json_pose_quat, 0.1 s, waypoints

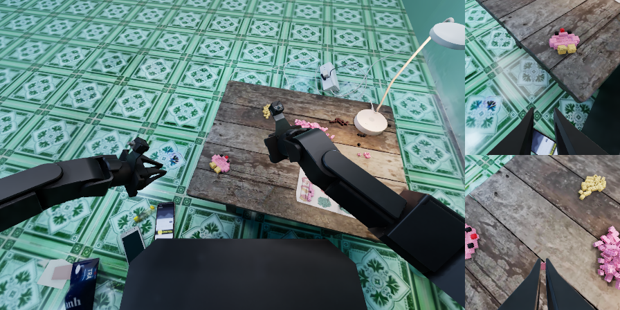R 542 -82 75, 56 29 -78, 45 -89 -1, 5. L 460 223 64, 42 -62 -67, -82 -57 0, 22. Base. Camera 217 24 570, 50 1 -87, 0 -100 0
{"right": {"position": [0.542, -0.082, 0.075], "rotation": [0.083, -0.917, -0.218, -0.324], "gripper": 0.005}, "left": {"position": [0.460, 0.223, 0.064], "rotation": [0.191, 0.808, -0.425, 0.360], "gripper": 0.022}, "base": [0.000, 0.000, 0.000]}

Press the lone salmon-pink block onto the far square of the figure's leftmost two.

{"right": {"position": [0.543, -0.066, 0.075], "rotation": [0.089, -0.914, -0.229, -0.323], "gripper": 0.001}, "left": {"position": [0.461, 0.223, 0.065], "rotation": [0.191, 0.803, -0.431, 0.363]}, "base": [0.000, 0.000, -0.001]}
